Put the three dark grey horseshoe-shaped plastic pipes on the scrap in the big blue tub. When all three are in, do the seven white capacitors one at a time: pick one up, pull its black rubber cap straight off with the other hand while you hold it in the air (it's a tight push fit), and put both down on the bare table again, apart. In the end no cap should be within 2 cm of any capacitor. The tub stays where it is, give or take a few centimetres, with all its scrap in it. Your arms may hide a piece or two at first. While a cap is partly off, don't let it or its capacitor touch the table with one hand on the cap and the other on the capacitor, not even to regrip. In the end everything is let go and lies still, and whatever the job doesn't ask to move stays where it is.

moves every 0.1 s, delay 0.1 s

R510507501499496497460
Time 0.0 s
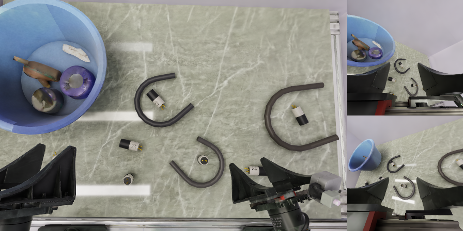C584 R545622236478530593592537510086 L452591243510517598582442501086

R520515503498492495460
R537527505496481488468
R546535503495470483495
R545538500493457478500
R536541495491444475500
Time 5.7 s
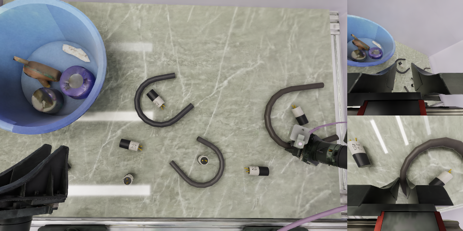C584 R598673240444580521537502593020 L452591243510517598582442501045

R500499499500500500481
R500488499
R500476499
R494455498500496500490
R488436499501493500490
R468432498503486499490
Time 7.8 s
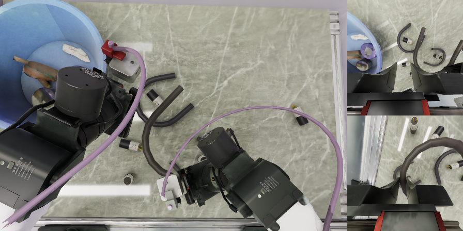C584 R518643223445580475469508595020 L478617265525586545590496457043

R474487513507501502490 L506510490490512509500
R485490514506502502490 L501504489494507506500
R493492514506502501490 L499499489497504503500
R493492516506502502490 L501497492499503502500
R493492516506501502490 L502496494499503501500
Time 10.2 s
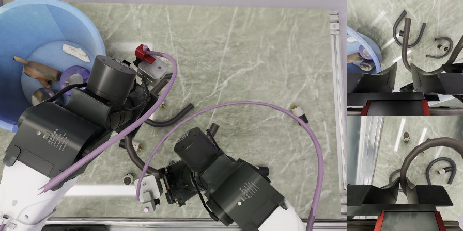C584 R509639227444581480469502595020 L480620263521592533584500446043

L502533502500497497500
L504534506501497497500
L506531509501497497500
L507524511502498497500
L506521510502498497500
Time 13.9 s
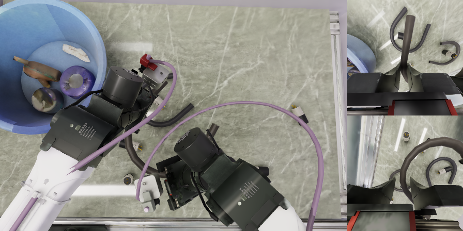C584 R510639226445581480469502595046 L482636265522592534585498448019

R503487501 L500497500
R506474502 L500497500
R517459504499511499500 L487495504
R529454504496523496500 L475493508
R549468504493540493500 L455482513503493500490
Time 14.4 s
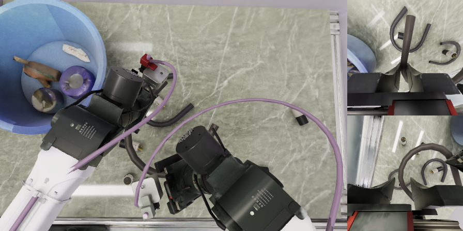C584 R509630229442579483471498596047 L481636265522592533585498448019

R563478505493552492500 L441471516506487501490
R572495507493560491500 L434457516509480503490
R575511509492563490500 L432445514512476504490
R573522514492564490500 L430439516514473507490
R571527518492564491500 L429438518515470508490
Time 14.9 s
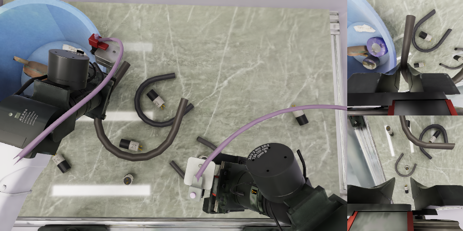C584 R531621227443582512527504596047 L459629273512590542594503466019

R573528519493563491500 L424444518512471509490
R574527519495561492500 L420451517510473509490
R575526517496559492500 L414464518506481507490
R576526516497556492500 L411480521502488505490
R571523514497550492500 L413506522498495503490
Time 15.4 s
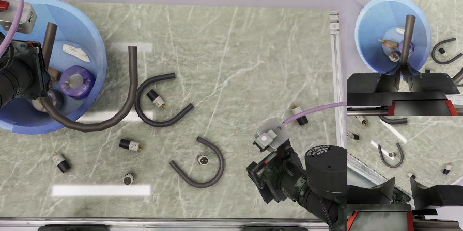C584 R556628229468587537583507555047 L431611283490582557599513499019

R567521513497544493500 L419521523497500502490
R557518510498535494500 L435535521498504501490
R549516508498528494500 L447537525501506501490
R533513504498518495500 L462537526505506501490
R520510502499512495500 L471541523505506501490
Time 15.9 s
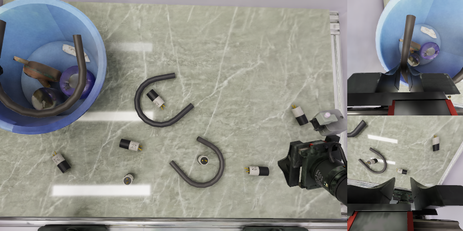C584 R576631232490589544599505513047 L400623289484585550599515505019

R512510501499507496500 L483542518505505501490
R510510500498506496500 L489538517505504501490
R509510500498506496500 L494529516505503500490
R509510499498506496500 L494522515503502500490
R508509499498505496500 L495520513501501499490
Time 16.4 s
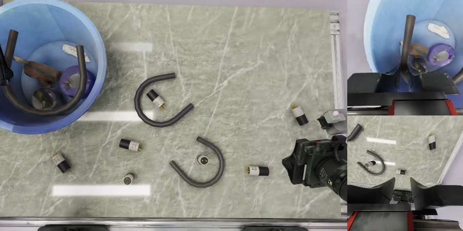C584 R578632233493589545600503509047 L395640292487586550599515501019

R506507500499503497500 L496522509499501499490
R504503501 L498522506498501499490
R502502501 L498521505498501499490
R500501501 L498513504
L498508503
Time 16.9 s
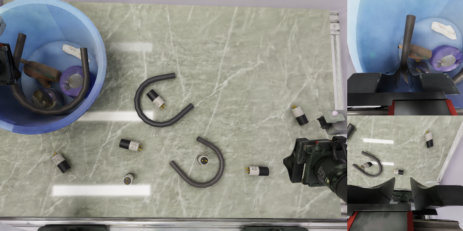C584 R580634233497590544600500505048 L394648294488588547599513500019

L498503503
L498501503
L499501503
L498501503
L499501502
L499501501
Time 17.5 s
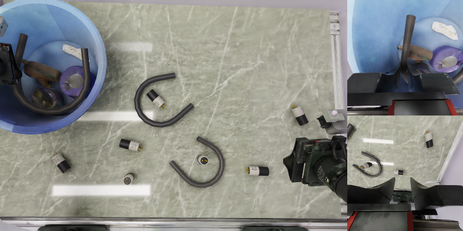C584 R580634233498590544600500505048 L394649295488588547599513500019

hold
hold
hold
hold
L500501499499500499525
L500500500500500499525
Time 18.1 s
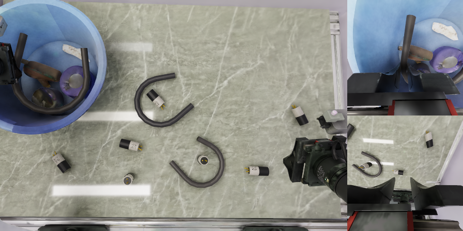C584 R580634233498590544600500505048 L394649295488587547599513500019

L500500500500500500523
hold
L500487497
L501474494
L503456490
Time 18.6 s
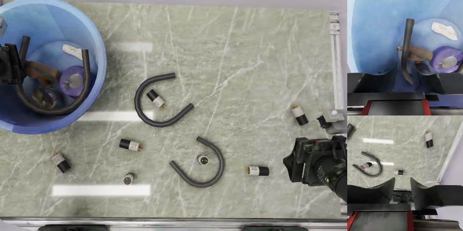C584 R580634233498590544600500505048 L394649295489588547599512499042

L505438487
L517421481502498500500
L529410474503497500500
L546407466504495499500
L559408464505493499500
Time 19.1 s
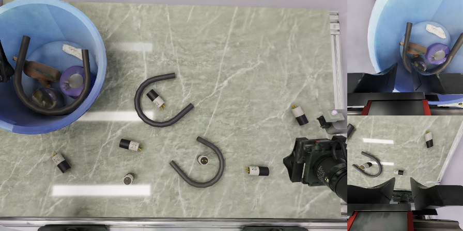C584 R580634233498590544600500505048 L396632292489587548599512501042

L572421462505491498500
L575433460504489498500
L576452459505486497500
L577464460506484497500
L575488463508482497500
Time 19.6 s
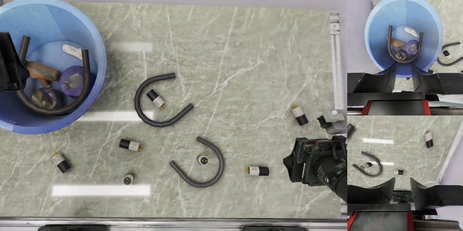C584 R580634233498590544600500505048 L425608282490583555600508505042

L573508466508480497500
L563533476509480498500
L554544490512479498500
L544553501515480498500
L539555507517481497500
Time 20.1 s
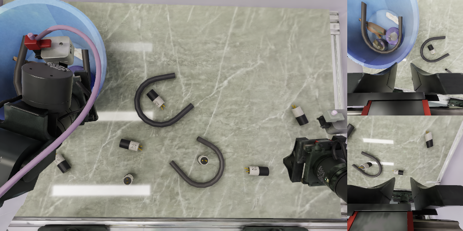C584 R580634233498590544600500505048 L454621268485584553598507516042

L536553511518483497500
L536551514518485497500
L535547515516488497500
L535546513513491498500
L532532509510493499500
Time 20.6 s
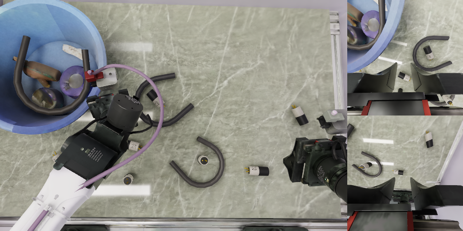C584 R580634233498590544600500505048 L469647266480579558596503528042

L531518507510493499500
L520504505509494500500
L510496505508494500500
L501491506507495501500
L497491506506495502500
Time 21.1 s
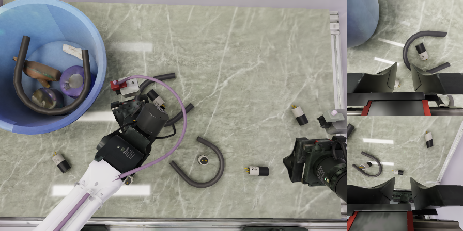C584 R580634233498590544600500505048 L479656266481577560595500530042

L497492504505496502500
L497492504504496502500
L498493503504497502500
L500494502503499501500
L501495501
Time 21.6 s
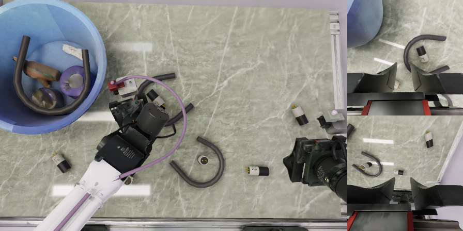C584 R580634233498590544600500505048 L478655267478575562594500534042

L502495501
L501496501
L501496501
L501497501
L501497501
L501497501
L501497500
L501497500
L501497500
L501497500
L501498500
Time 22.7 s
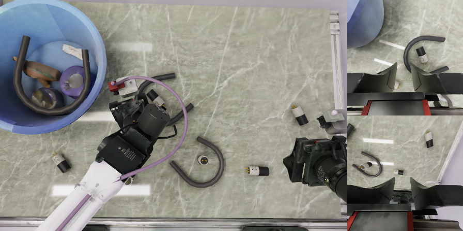C584 R580634233498590544600500505048 L478655267477574563594500534042

hold
hold
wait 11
L499508503500499501500
L499515505
L500523509500498501500
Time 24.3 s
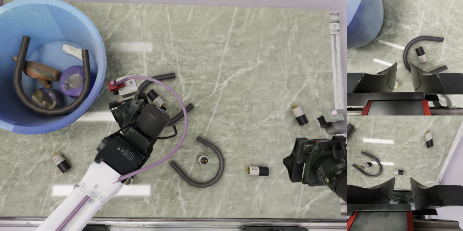C584 R580634233498590544600500505048 L479654267478574564594499534042

L499532511499497501500
L496539510498497502500
L494539510498497502500
L494531509499497501500
L492528508
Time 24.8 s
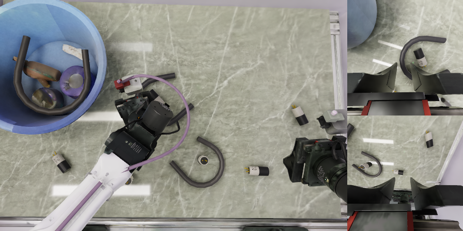C584 R580634233498590544600500505048 L480661270478574564594498534042

L491524504498498501500
L491520501498498502500
L492518498497499502500
L491518497497499502500
L491519496497499503500
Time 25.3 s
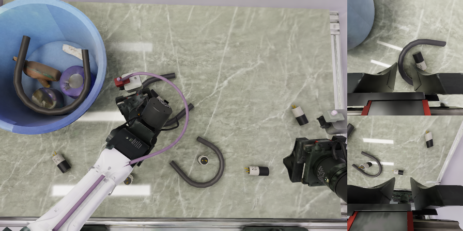C584 R580634233498590544600500505048 L481663273479573565594496535042

L491519496497498503500
L491519495496499503500
L492515495496499503500
L494507497
L498500499
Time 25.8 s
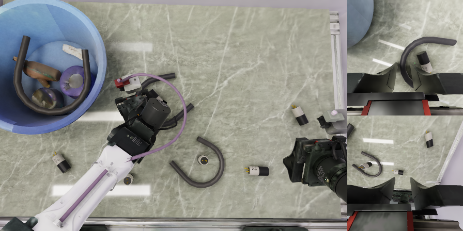C584 R580634233498590544600500505048 L479667272477574563593500536042

hold
hold
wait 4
L500499499500500500460
L500499499500500500460
L500499499500500500472
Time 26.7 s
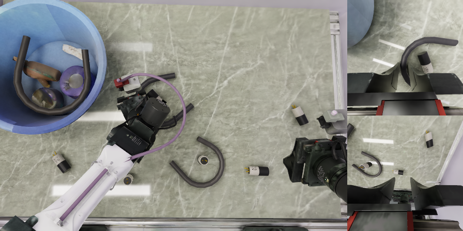C584 R580634233498590544600500505048 L478668272476574563593500536024

L500499499500500500482
L500499499500500500482
L499499500500500500482
L499486500
L499473500
L499450499501501501490
L499428501503502501490
L497406505506504502490
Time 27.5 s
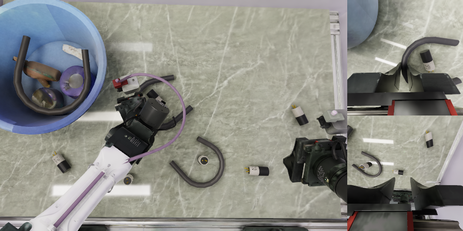C584 R580634233498590544600500505048 L477663270475576560594503535019

L491396505508506504490
L479397502507507507490
L468404499506509510490
L454413499506509513490
L445418501507510514490
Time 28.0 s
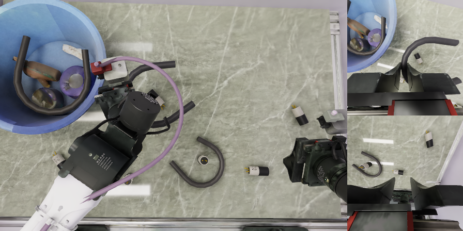C584 R580634233498590544600500505048 L473629271478569569596503527019

L437426505507512514490
L433432510508513513490
L428447516508514511490
L426459521508515510490
L428477528508514506490
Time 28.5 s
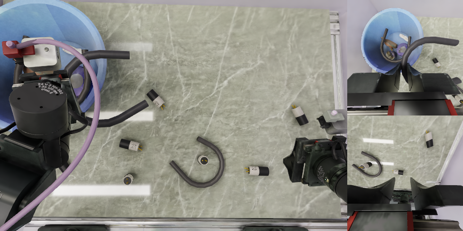C584 R580634233498590544600500505048 L444608273473562574596517521019

L430493533507513504490
L435510537507513501490
L439519541508512500490
L447529544508512500490
L453535546508511500490
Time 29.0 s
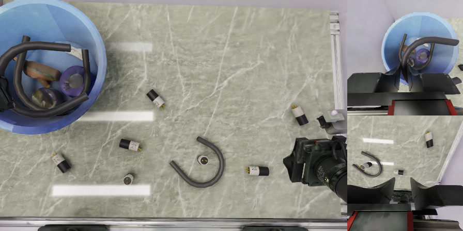C584 R580634233498590544600500505048 L411612279472561574596522518019

L463533543509510500490
L469529541511509500490
L479524535512508501490
L486521531512507501490
L494516526509506500490
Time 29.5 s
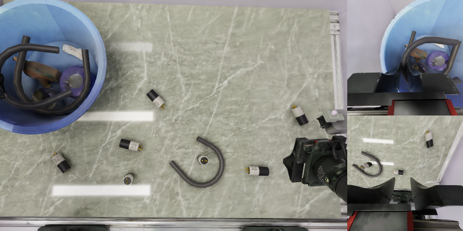C584 R580634233498590544600500505048 L396631286476563573597520514019

L498512524507505500490
L499510521506504499490
L500513518504504499490
L501515516503504498490
L501517514502503498490
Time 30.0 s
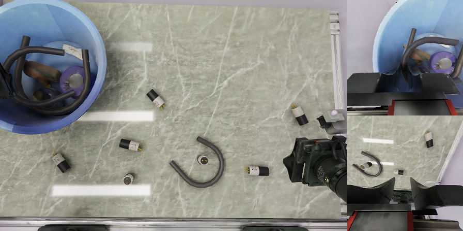C584 R580634233498590544600500505048 L395639289478565573597520511019

L501510514503503498490
L500503513504503499490
L500497514506503499490
L500494514506503499490
L500494514506503499490
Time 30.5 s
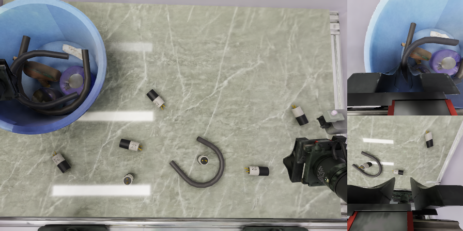C584 R580634233498590544600500505048 L395644289479567571598519510019

L500494514506502499490
L499494513506502500490
L499493511505501500490
L499492508504501500490
L499494505503500500490
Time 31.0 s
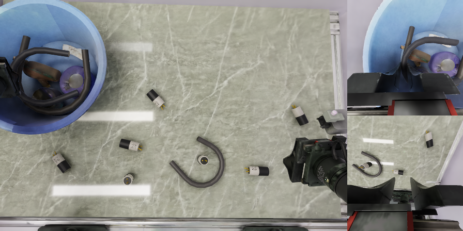C584 R580634233498590544600500505048 L395644291481565574598518509019

L499495503
L499496502
L499497501
L499498501
hold
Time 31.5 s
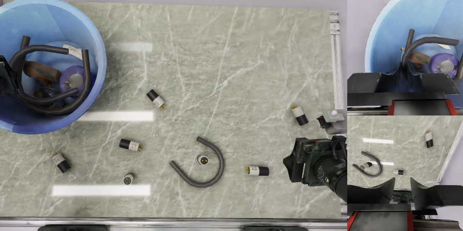C584 R580634233498590544600500505048 L395643292482564575598518509019

hold
hold
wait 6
L500501499499500500524
L500501499499500500524
L500500499500500500523
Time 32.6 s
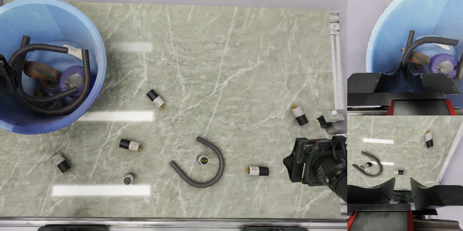C584 R580634233498590544600500505048 L395643293482563575598518509030

L500502498
L502490493
L503479489
L509459481
L513439474
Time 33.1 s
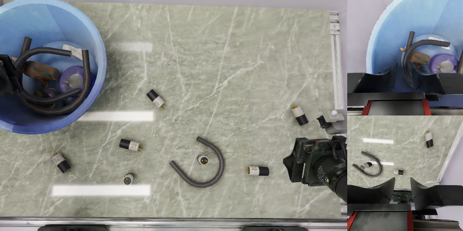C584 R580634233498590544600500505048 L395642292482564574598518509042

L532429466499502497500
L550433459497504494500
L569458453492505491500
L584482449488507489500
L588501448486506490500
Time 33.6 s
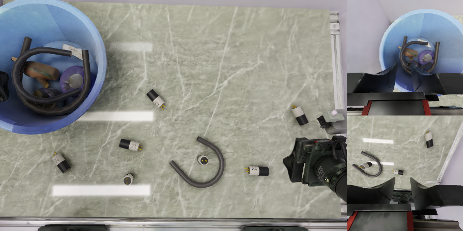C584 R580634233498590544600500505048 L407617282487562577599514506042

L586510447485505491500
L583520446486503493500
L580526447486502494500
L576530448487501496500
L574530451489500497500
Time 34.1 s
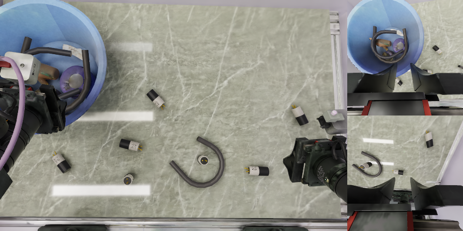C584 R580634233498590544600500505048 L442617267503571570600504492042

L571531453491499499500
L569532455493498500500
L566533457495498501500
L565535460496497502500
L564540463497497503500
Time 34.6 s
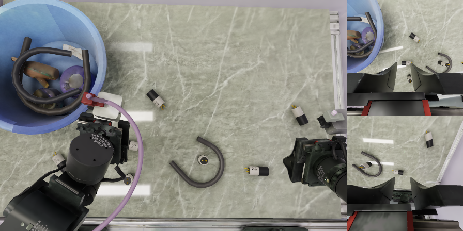C584 R580634233498590544600500505048 L474625250512576564599499483042

L564542465498497503500
L564540467500498502500
L565537469502498501500
L567533471504498500500
L571528474506498498500
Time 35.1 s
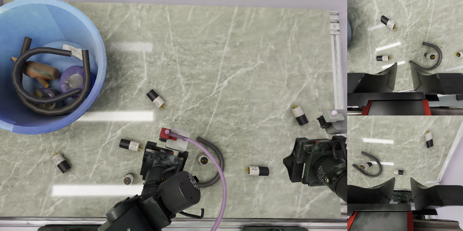C584 R580634233498590544600500505048 L502641235512580559597501477042

L572521475507499497500
L571519476508499497500
L563515477507499497500
L555513479507499498500
L542509482506499499500
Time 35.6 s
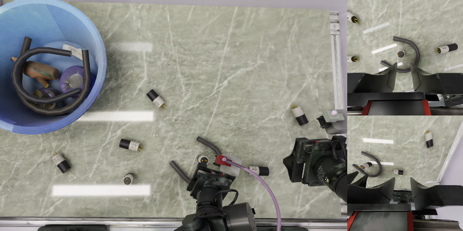C584 R580634233498590544600500505048 L531652222518578560596499473042

L533505486506498500500
L516502491505498502500
L503501495504498504500
L491502497503498505500
L489502498503499506500
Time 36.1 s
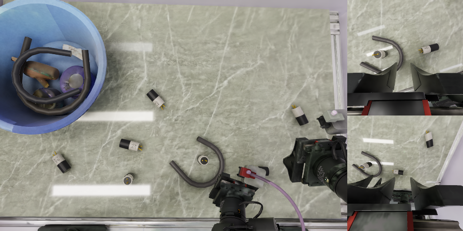C584 R580634233498590544600500505048 L544654218522575562596494473042

L489502498503499506500
L489502498503499506500
L490502498503499506500
L493502497502500504500
L496502498
